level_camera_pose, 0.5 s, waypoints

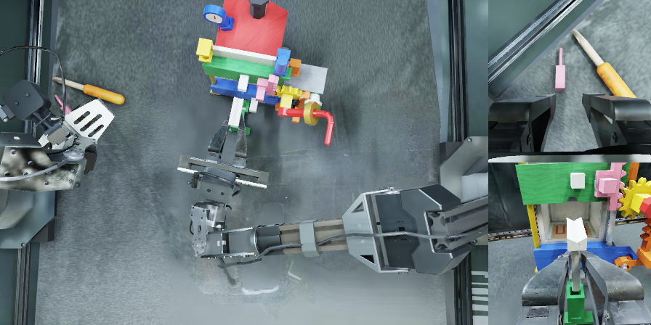R -21 605 121, 20 0 98, 98 0 -20, 9. L -331 671 135, -38 78 50, 77 -3 63, 26. Camera 719, -1 100 8, 100 1 0
R495651280520500598598500480009 L417668284462578550577497563026

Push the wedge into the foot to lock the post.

R495653280520500598598500480000 L415669283459577549577500564027
